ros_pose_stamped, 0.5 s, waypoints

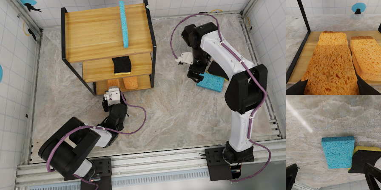R 371 -228 94, -16 -24 -96, 87 -50 -2, 95. L 329 171 71, 95 6 -32, 5 -100 -3, 44. Camera 28 58 873, 32 -2 -95, -9 -100 -1
right_pose: {position: {x: 0.3709, y: -0.2283, z: 0.0936}, orientation: {x: 0.855, y: 0.498, z: -0.130, w: 0.066}}
right_gripper: {position: 0.0946}
left_pose: {position: {x: 0.3285, y: 0.1712, z: 0.0706}, orientation: {x: -0.812, y: -0.014, z: -0.583, w: 0.026}}
left_gripper: {position: 0.0436}

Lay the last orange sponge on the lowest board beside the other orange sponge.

right_pose: {position: {x: 0.3778, y: -0.2476, z: 0.0802}, orientation: {x: 0.831, y: 0.527, z: -0.153, w: 0.090}}
left_pose: {position: {x: 0.3376, y: 0.1834, z: 0.0672}, orientation: {x: -0.811, y: -0.016, z: -0.585, w: 0.017}}
left_gripper: {position: 0.0322}
